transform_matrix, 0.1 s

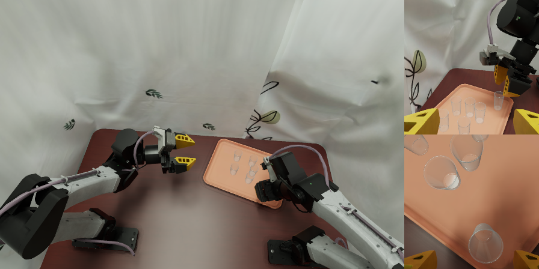R 184 -210 93, 37 15 -92, 35 -94 -1, 55. L 222 52 232, 17 -99 -1, -99 -17 1, 53. Camera -138 4 871, 55 3 -83, 8 -100 2
right matrix: 0.861 0.345 0.374 0.184 0.311 -0.938 0.150 -0.210 0.403 -0.013 -0.915 0.093; gripper: 0.055
left matrix: 0.015 -0.985 0.171 0.222 -0.005 -0.171 -0.985 0.052 1.000 0.014 -0.008 0.232; gripper: 0.053

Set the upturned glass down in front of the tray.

right matrix: 0.860 0.343 0.379 0.185 0.316 -0.939 0.132 -0.214 0.402 0.006 -0.916 0.093
left matrix: 0.016 -0.985 0.171 0.221 -0.006 -0.171 -0.985 0.052 1.000 0.014 -0.008 0.232; gripper: 0.052
